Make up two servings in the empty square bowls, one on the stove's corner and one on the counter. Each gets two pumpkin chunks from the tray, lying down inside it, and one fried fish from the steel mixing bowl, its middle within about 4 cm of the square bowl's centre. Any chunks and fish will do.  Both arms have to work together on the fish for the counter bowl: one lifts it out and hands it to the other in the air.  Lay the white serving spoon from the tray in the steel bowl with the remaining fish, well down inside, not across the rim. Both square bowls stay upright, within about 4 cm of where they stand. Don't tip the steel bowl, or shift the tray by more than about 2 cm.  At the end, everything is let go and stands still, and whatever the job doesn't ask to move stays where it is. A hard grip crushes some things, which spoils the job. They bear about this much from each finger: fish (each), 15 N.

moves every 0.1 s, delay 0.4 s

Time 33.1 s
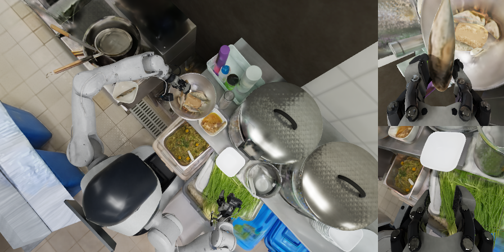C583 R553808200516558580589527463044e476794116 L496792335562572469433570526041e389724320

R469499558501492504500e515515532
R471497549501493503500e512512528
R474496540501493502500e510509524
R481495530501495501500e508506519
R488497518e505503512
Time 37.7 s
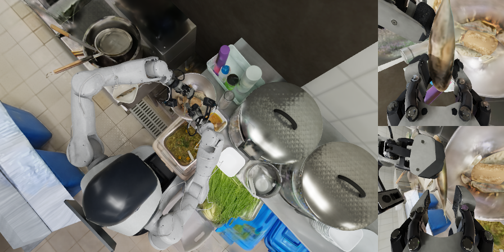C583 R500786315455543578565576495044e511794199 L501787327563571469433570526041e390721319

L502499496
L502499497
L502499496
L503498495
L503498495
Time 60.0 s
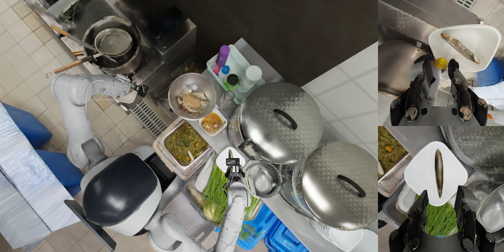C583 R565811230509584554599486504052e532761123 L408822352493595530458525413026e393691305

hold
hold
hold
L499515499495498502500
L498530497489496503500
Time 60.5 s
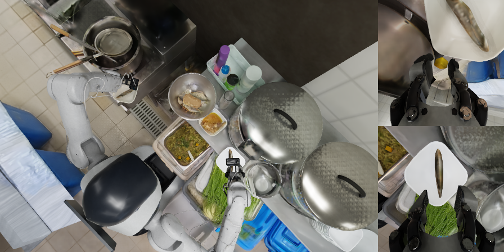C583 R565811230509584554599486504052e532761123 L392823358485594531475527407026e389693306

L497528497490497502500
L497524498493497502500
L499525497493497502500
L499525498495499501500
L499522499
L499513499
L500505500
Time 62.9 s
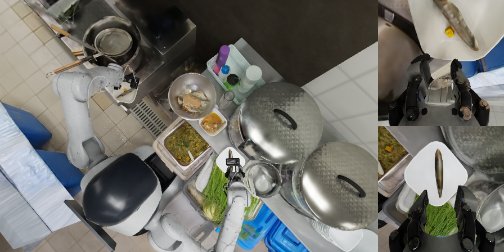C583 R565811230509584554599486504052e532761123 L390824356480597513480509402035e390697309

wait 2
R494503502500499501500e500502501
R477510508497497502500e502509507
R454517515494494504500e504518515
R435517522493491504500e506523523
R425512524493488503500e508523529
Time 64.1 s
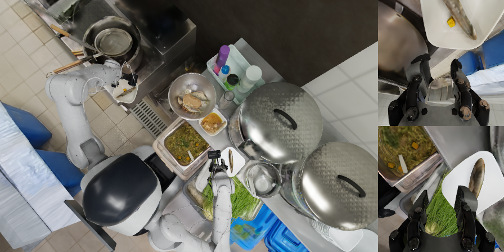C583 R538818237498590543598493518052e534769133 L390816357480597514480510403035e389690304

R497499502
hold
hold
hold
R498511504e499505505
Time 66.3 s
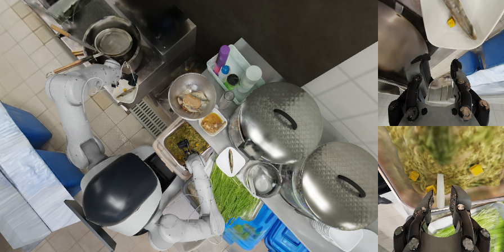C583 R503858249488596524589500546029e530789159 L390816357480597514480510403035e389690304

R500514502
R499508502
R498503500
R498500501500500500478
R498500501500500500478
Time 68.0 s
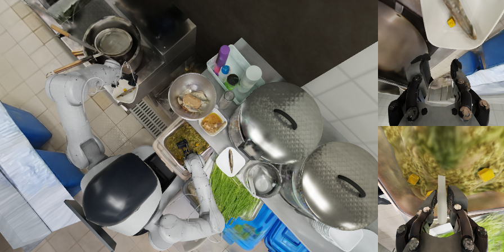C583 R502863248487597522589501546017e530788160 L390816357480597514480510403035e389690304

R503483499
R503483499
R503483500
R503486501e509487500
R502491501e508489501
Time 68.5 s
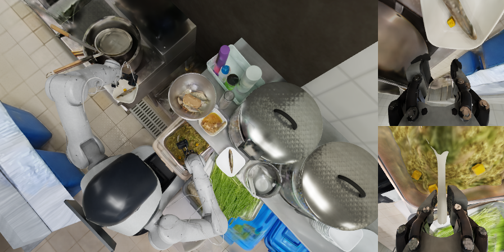C583 R502856248487597522589501546017e533785160 L390816357480597514480510403035e389690304

R502496501
R501498501
R501498501
R501498501
hold
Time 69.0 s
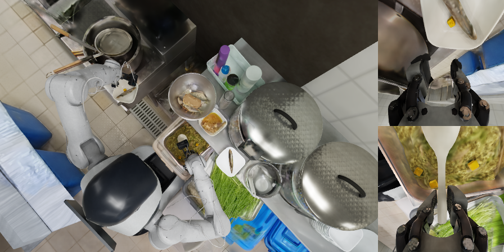C583 R503850247487597523589501546017e536781160 L390816357480597514480510403035e389690304

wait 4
R501497502e501498500
R502488505501501500490e505493503
R505475510502501500490e509485506
R508463513502501500490e513478509
R510454515502501500490e516471511
R509446514503501500490e517464511
R508441511e516459509
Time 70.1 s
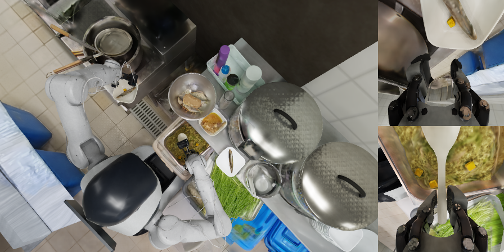C583 R503847249487596524589501545017e537778161 L390816357480597514480510403035e389690304

R507438506e514455508
R504438502501501498490e512453505
R502440498e509452502
R500444493500501498490e505454498
R499450490500501497490e502457496
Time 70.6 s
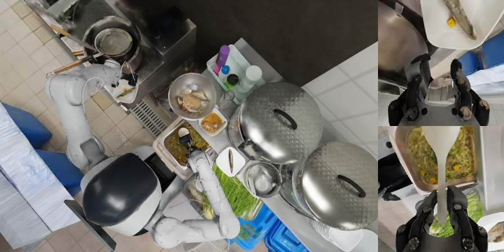C583 R505822254485595526590502544017e545762166 L390816357480597514480510403035e389690304

R497457488499501497490e500463495
R497466488e499470494
R498476491500501498490e498477494
R500486494e499486496
R500495497e499494499
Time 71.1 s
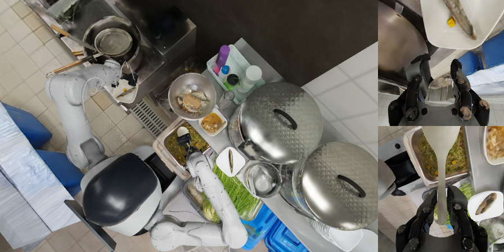C583 R504794251486596526591501542017e548741166 L390816357480597514480510403035e389690304

hold
hold
hold
hold
R502500503e500500503
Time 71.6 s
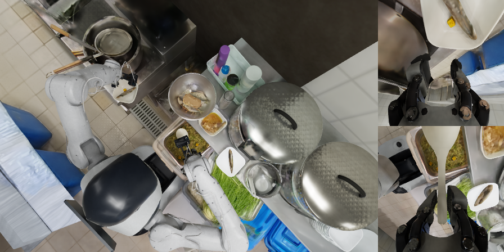C583 R503785248488596526591500541017e547732164 L390816357480597514480510403035e389690304

R505500513501502500490e500502510
R509500528502503500490e500504520
R511501542504504500490e499507529
R512502553505504500490e498511536
R512505560505505500490e495515542
R511509565505506501490e492519546
R509514567505507502490e487523547
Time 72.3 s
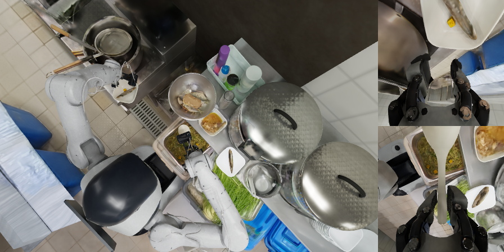C583 R505785252489596527592499539017e547733167 L390816357480597514480510403035e389690304

R507519566505508502490e483526548
R503525563503508502490e478528547
R498530557501508503490e474529545
R494534550500508503490e471529541
R492537542500508503490e470528535
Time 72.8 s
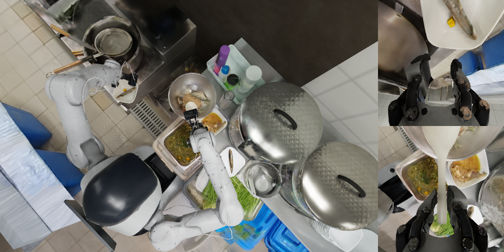C583 R512788283493593537595495529017e544740188 L390816357480597514480510403035e389690304

R489538533498507504490e470525529
R488537524497506503490e471522524
R488532517498504502490e475518519
R489525511498503502490e481514513
R493516506498502502490e487508508
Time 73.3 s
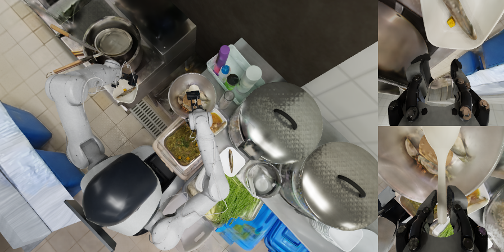C583 R512802311497591542599496515017e531753210 L390816357480597514480510403035e389690304

R496507503e494503504
R499502501
hold
hold
hold
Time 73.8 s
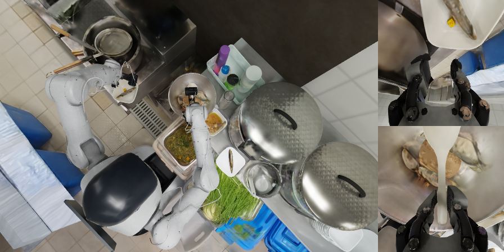C583 R508816319497592538600500508017e520761218 L390816357480597514480510403035e389690304

R498507501
R498513501
R499517499
R500517499
R500511499
R499511499e501498500
R499512500e501498500
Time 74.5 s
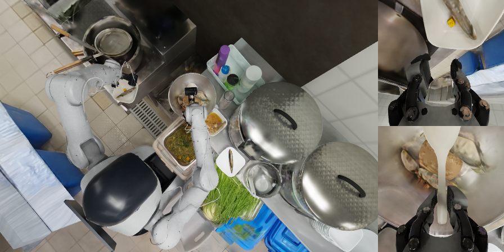C583 R507819319496592538600501508017e519762218 L390816357480597514480510403035e389690304

R503512499
R503508499
R501505499
R501503499
R501502500500500500520
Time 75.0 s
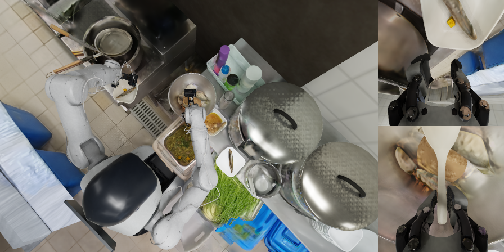C583 R507825319496592538600501508017e519763218 L390816357480597514480510403035e389690304

R500502500500500500520
R500502499500500500514
hold
hold
hold
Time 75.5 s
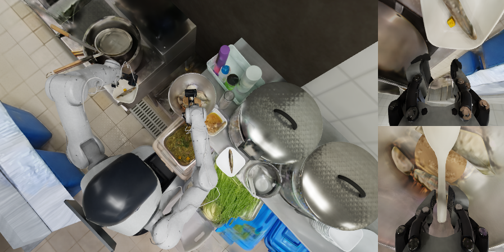C583 R507826319496592538600501508027e519764218 L390816357480597514480510403035e389690304

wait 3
R500494500
R500488500
R501483501
R500481501
R500482501
R500483501
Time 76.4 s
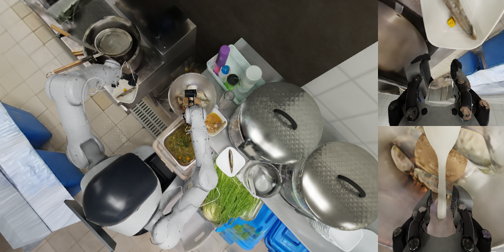C583 R507826319496592538600501508035e519764218 L390816357480597514480510403035e389690304

R500489501e503488502
R500494501e502491501
R503497501
R501498501
R501498500
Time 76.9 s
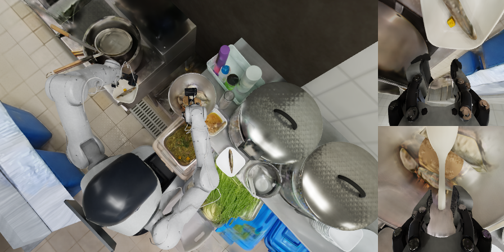C583 R507819319496592538600501508035e520761218 L390816357480597514480510403035e389690304

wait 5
R501497500500499499500e501498500
R505490498501497497500e506494497
R509481493502493495500e514488491
R512474487503490493500e521481485
R514469481503487491500e525476480
R515466474502485490500e527471475
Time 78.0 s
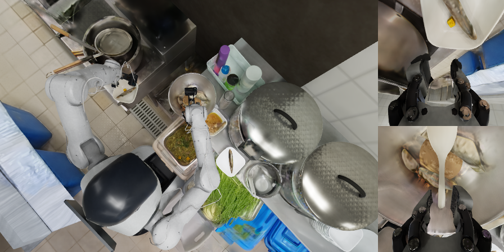C583 R507817319497592538600500509035e522757217 L390816357480597514480510403035e389690304

R514466465500483489500e527467469
R512469456499482488500e526465464
R509473449498483489500e524465459
R506478442496483490500e521466455
R503483438495483490500e516469453
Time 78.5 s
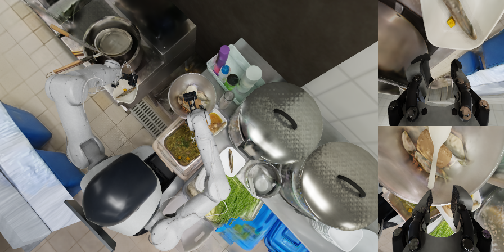C583 R513802309501591541594486530035e533747208 L390816357480597514480510403035e389690304

R500488435495484492500e512473452
R496493435494486494500e508477452
R493496440494488495500e505481457
R491498447495489496500e502486462
R491500455496491498500e500490467
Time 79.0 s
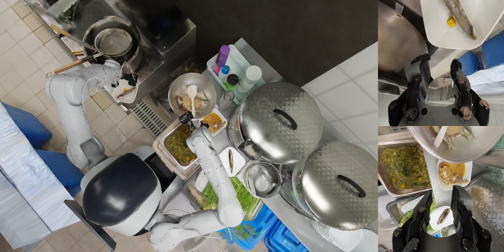C583 R517792285504593538578473556035e543732189 L390816357480597514480510403035e389690304

R492501466496493499500e499494476
R495501480498496499500e499497486
R498500492e500499494
R499500498
hold
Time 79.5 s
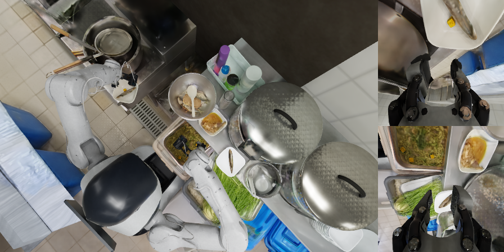C583 R513790255504595529561474575035e546723168 L390816357480597514480510403035e389690304

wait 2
R501507503e501502503
R505523512499501501500e502508512
R509548520e503517523
R511572523e503526531
R509590519497499499500e501533536
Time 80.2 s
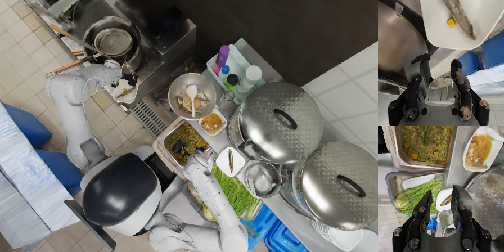C583 R512790252505596529559474576035e546724166 L390816357480597514480510403035e389690304

R505599512496496498500e498538537
R498600504496493498500e495541534
R494591497497491497500e493539528
R490572492497491498500e492532521
R491545492498494499500e494521513
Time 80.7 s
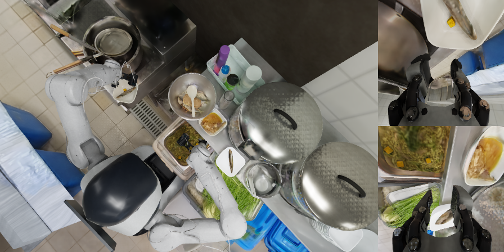C583 R517814262506595530559472576035e546732176 L390816357480597514480510403035e389690304

R496520496e497509505
R499506498
R500502500
R499502499
R499502499
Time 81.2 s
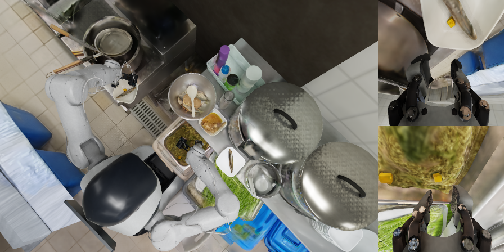C583 R515852263507596528547472584035e544748189 L390816357480597514480510403035e389690304

R499502499
hold
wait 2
R500506501497500500500
R500512502495501499500
R500515503495501498500
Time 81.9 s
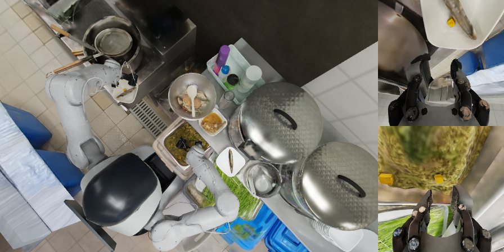C583 R515854263507596528546472584035e543749190 L390816357480597514480510403035e389690304

R499512502496501499500
R499511501
R500512501
R500512501
R501511500
R501509501
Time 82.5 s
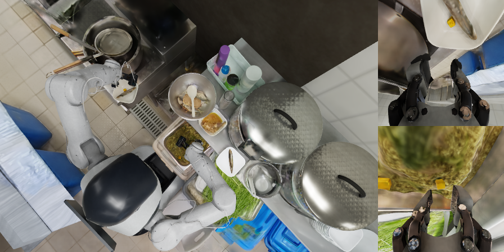C583 R515859264508597522546477586035e541751195 L390816357480597514480510403035e389690304

R500506500
R500502500
R500500500499500500494
R500500500500500500494
R500499500500500500488
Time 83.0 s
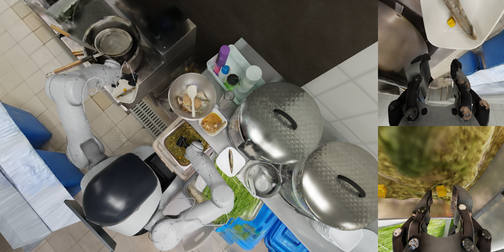C583 R515864264508597521547478585035e539754196 L390816357480597514480510403035e389690304

R500499500500500500488
R500500500500500500488
R500500500500500500488
R500500500500500500490
R500500500500500500492
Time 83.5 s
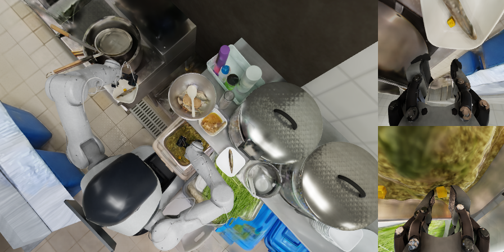C583 R515864264508597521547478586024e539755197 L390816357480597514480510403035e389690304

R500500500500500500494
R500500500500500500494
R500494499500500500504
R500488498
R500484500
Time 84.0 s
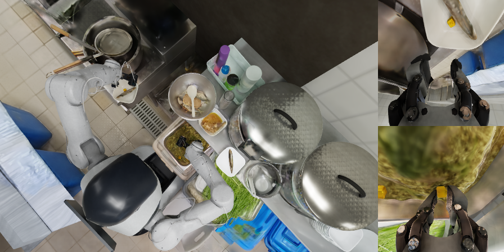C583 R515864264508597521547478586017e539755197 L390816357480597514480510403035e389690304

R500488501
R500488501
R500486499
R500484500
R500489500
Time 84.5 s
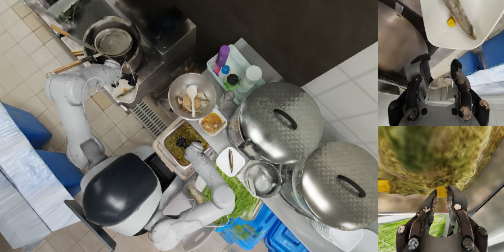C583 R515861263508598520547478586017e540752195 L390816357480597514480510403035e389690304

R500495501
R500498501
hold
hold
hold
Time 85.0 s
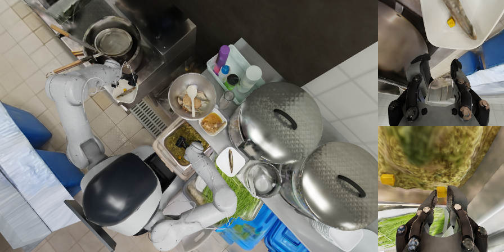C583 R514855263508598520547478586017e542748193 L390816357480597514480510403035e389690304

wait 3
R504489500500503500500e502494497
R512460498500508500500e507478486
R519424495501513500500e511461473
R517401490502514499500e511451461
R509398482503512499500e507452457
R502413477503508499500e502461459
R500444482502504499500e500476471
R500477493e499490488
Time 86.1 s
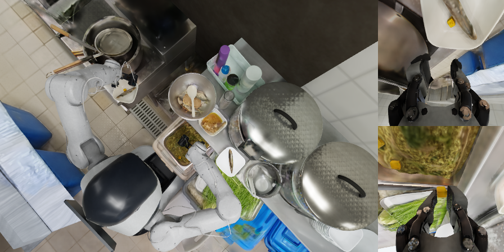C583 R519835259510598517558480579017e544739187 L390816357480597514480510403035e389690304

R500495499
hold
hold
hold
R522509497500509501500e502506491
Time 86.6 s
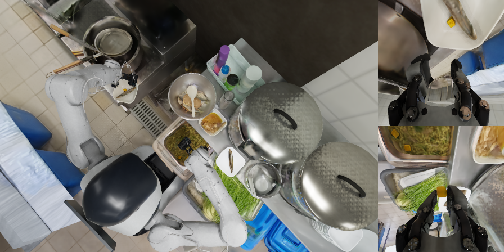C583 R520806251513597518566478572017e546726172 L390816357480597514480510403035e389690304

R572530485501527501500e505519472
R613551462500540500500e505529456
R597550451497534500500e502525461
R544528469497516500500e500512481
R509508492500504500500
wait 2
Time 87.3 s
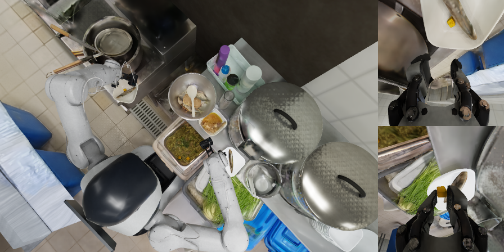C583 R549818243519597513587477543017e547731163 L390816357480597514480510403035e389690304

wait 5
R501506500
R501512500
R501516499
R501515499
R501515499
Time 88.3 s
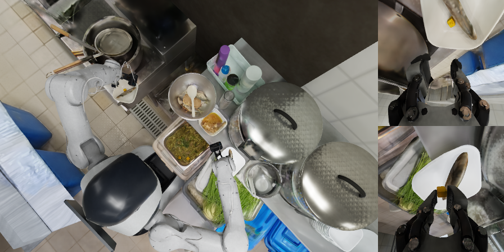C583 R556822238520597511591478536017e547735158 L390816357480597514480510403035e389690304

R501515499
R501510499
R501509500
R501511501
R500509500
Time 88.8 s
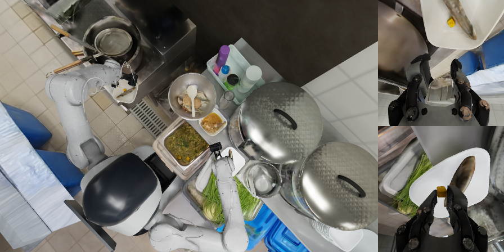C583 R556829238520597511591478535017e548737159 L390816357480597514480510403035e389690304

R500504499
hold
R501500501499499500514
R501500501499499500514
R501500500500500500510
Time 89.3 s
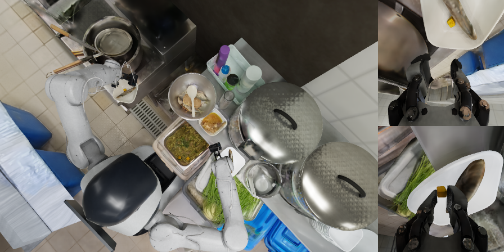C583 R556834238520597511591478535017e548738161 L390816357480597514480510403035e389690304

hold
hold
hold
hold
hold
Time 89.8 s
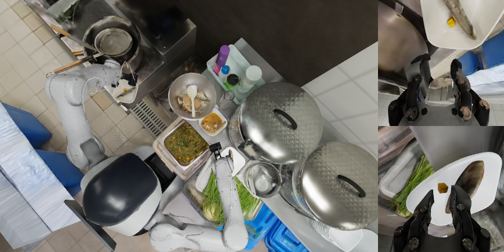C583 R557834238520597510591478536030e548738161 L390816357480597514480510403035e389690304

hold
R499494500
R499488500
R501484501
R502483502
R501489502
R501488502
R500486500
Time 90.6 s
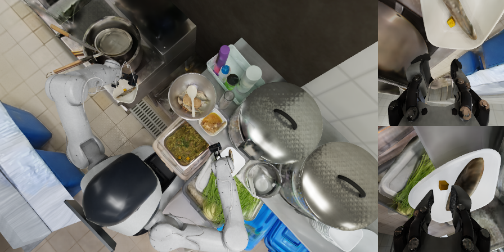C583 R556832237519598510591478536030e548737160 L390816357480597514480510403035e389690304

R501483502
R501483502
R501488502
R501495501
hold
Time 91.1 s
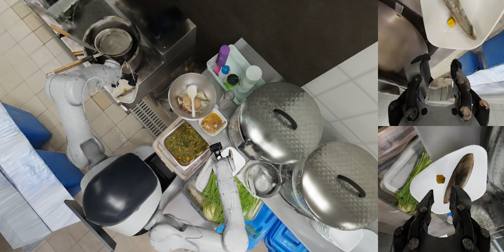C583 R556826237519598510591478536030e547735159 L390816357480597514480510403035e389690304

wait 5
L510501496500500499500e502499499
L536503484500502496500e506498498
L567505466499504492500e510495496
L587504446497506489500e513494494
L592500427495508489500e515492491
